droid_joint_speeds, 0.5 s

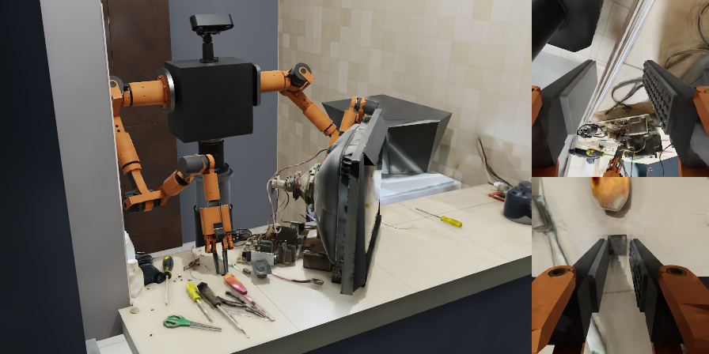R joints 132 -96 -100 -85 -4 107 17, 527 -194 18, 35 -4 -94, -12 -99 0, 18. L joints 57 56 -75 -115 112 -110 24, 312 335 119, 13 -41 -90, 93 37 -3, 39. Camera 1911 -775 860, -83 44 -34, 47 88 0

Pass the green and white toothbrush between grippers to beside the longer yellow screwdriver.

[0.07, 0.00, -0.01, -0.09, 0.04, 0.20, -0.01, 0.58, -0.23, 0.62, 0.60, -0.13, 0.44, -0.05, -0.27, 0.43]
